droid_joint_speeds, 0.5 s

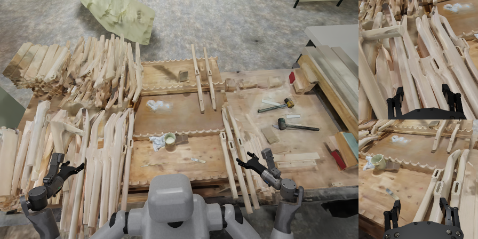R joints -59 38 85 -127 60 47 56, 292 -382 242, 79 45 -41, 46 -88 -9, 72. L joints 70 51 -104 -116 -58 62 -48, 295 513 256, 80 -10 -60, -16 -99 -5, 72. Camera -95 -15 1206, 56 -3 -83, -5 -100 0

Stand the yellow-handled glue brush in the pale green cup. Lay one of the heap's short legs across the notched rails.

[0.39, 0.02, -1.22, 0.02, -0.06, -0.67, -0.30, 0.00, -0.23, 0.42, 0.52, 0.46, -0.39, -0.11, 1.22, 0.00]
